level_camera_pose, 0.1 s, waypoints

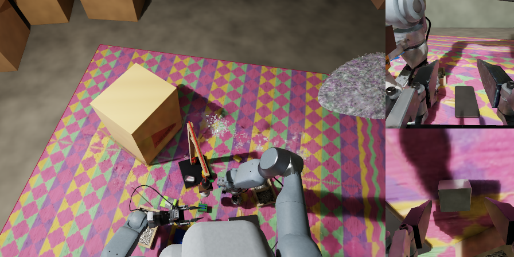R 223 1441 330, 20 98 -7, 33 0 94, 62. L 8 1216 210, 99 0 13, 13 -1 -99, 43. Camera 1476, -2 88 48, 100 2 0
R556860333520598493533500594062 L502804302599500513513499401043

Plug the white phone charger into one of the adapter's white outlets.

R556862331519598493532501595063 L502804302599501512512499401043
